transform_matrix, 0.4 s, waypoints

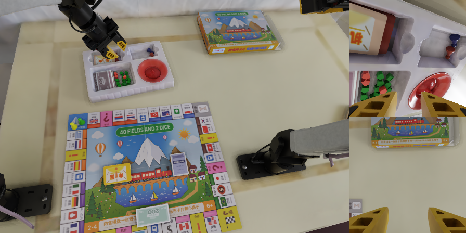R 279 -400 301, 46 -1 -89, -1 -100 1, 37. L 399 62 83, 6 -44 -89, 41 -80 43, 22. Camera -78 6 558, 43 -16 -89, -16 -98 10
right matrix: 0.889 -0.005 0.457 0.279 0.000 -1.000 -0.012 -0.400 0.457 0.010 -0.889 0.301; gripper: 0.037
left matrix: 0.909 0.414 0.057 0.399 0.394 -0.805 -0.444 0.062 -0.137 0.426 -0.894 0.083; gripper: 0.022

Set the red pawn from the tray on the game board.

right matrix: 0.889 -0.005 0.458 0.279 0.000 -1.000 -0.012 -0.400 0.458 0.010 -0.889 0.301
left matrix: 0.975 0.008 0.222 0.447 0.112 -0.882 -0.457 -0.041 0.193 0.471 -0.861 0.068; gripper: 0.020
